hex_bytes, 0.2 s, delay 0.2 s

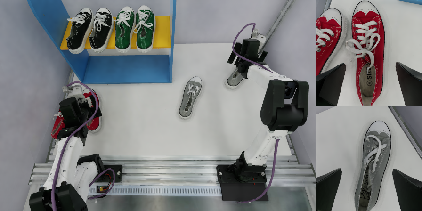R 411 727 630, 41 50 76, 88 0 -47, 86. L -349 749 382, -22 53 82, 97 1 25, 86. Camera 859, -2 88 47, 100 3 0

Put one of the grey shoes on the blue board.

6B88218AE7E77E07EF0006D07FD89780B7BE807002
